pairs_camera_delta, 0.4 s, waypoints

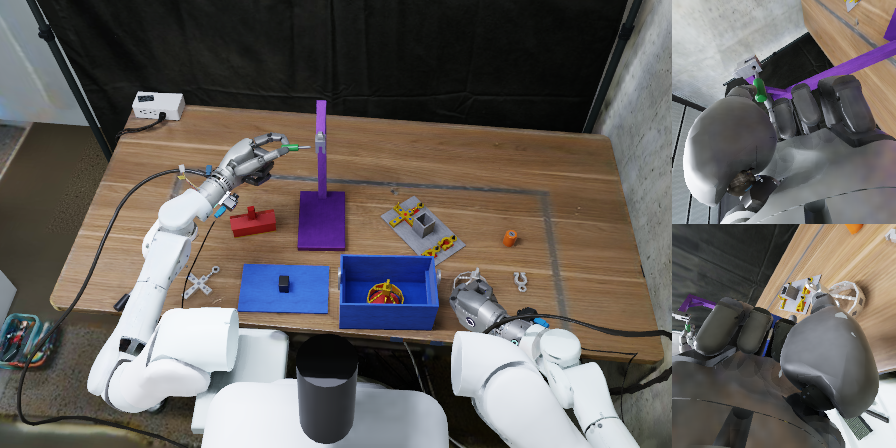R 316 147 1349, 19 -37 91, 97 19 -13, 36, tips 9 -137 240, 13 -185 243, 17 -136 140, 37 -141 133, 51 -143 120. L -110 -172 1324, 99 -13 -9, 0 -57 82, 13, tips -33 151 235, -32 172 235, -8 145 143, 13 145 141, 30 153 122. Camera 1292, 1 -59 -81

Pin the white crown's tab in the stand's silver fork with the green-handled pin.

R: position x=+10 y=-2 z=+46 rotation rx=+6.8 ry=+1.4 rz=-1.0 grip=+2 index index_x=+0 index_y=+0 index_z=+0 | L: rotation rx=+0.0 ry=-0.1 rz=-0.1 grip=-13 thumb thumb_x=+0 thumb_y=+0 thumb_z=+0 index index_x=+0 index_y=+0 index_z=+0 ring ring_x=+0 ring_y=+0 ring_z=+0
